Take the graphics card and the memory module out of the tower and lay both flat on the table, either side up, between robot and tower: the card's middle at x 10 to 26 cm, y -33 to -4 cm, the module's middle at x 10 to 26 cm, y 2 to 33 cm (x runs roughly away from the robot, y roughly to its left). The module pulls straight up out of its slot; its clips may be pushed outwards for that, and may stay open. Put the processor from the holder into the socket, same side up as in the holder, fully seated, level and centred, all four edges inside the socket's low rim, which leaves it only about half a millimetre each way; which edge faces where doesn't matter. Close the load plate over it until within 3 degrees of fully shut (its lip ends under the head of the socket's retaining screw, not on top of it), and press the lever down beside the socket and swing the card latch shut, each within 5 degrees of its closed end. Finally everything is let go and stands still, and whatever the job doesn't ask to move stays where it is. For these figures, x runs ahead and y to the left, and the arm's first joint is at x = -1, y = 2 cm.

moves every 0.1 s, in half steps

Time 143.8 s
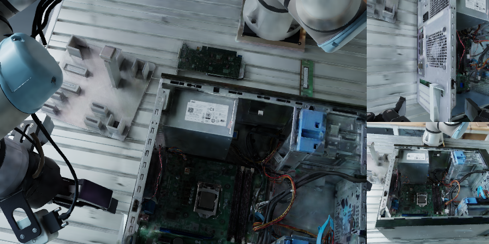C568 R467674282547588491587453484088

done
